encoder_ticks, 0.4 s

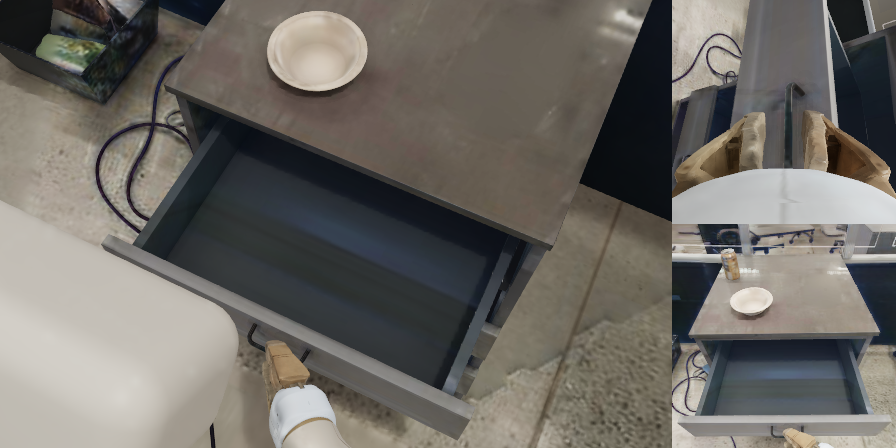R joints -91 56 102 127 -7 15 -121, 311 -26 -155, 61 70 -37, 51 2 86, 29. Camera 43 -254 917, 42 19 -89, 42 -91 0
1011,2682,3206,3495,1963,2222,676,29

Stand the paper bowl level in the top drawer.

901,2593,3338,3431,2024,2369,698,36
